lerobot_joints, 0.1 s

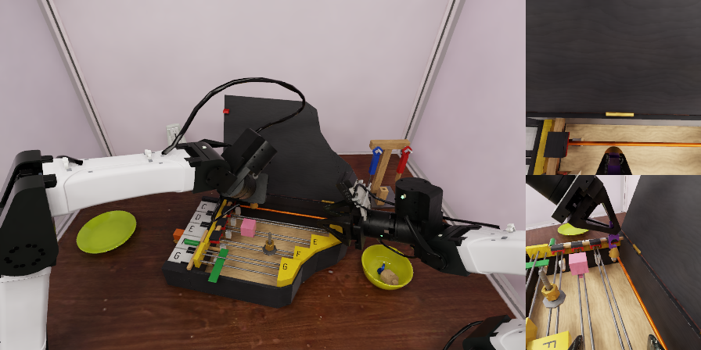R joints 30 69 25 27 -30 -8, 265 -151 170, 46 85 -26, 88 -48 -1, 45. L joints -57 114 101 -38 -28 -33, 354 13 176, 68 -19 -71, -25 -97 3, 8. Camera -163 -8 630, 78 -1 -62, -2 -100 -1
{"right_j1.pos": 30.1, "right_j2.pos": 69.5, "right_j3.pos": 25.3, "right_j4.pos": 27.2, "right_j5.pos": -30.4, "right_j6.pos": -8.3, "right_grip.pos": 48, "left_j1.pos": -56.5, "left_j2.pos": 114.4, "left_j3.pos": 100.5, "left_j4.pos": -38.2, "left_j5.pos": -27.6, "left_j6.pos": -33.0, "left_grip.pos": 8}

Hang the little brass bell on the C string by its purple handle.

{"right_j1.pos": 30.1, "right_j2.pos": 69.5, "right_j3.pos": 25.3, "right_j4.pos": 27.2, "right_j5.pos": -30.4, "right_j6.pos": -8.3, "right_grip.pos": 48, "left_j1.pos": -57.4, "left_j2.pos": 114.1, "left_j3.pos": 98.9, "left_j4.pos": -38.1, "left_j5.pos": -29.4, "left_j6.pos": -33.3, "left_grip.pos": 0}
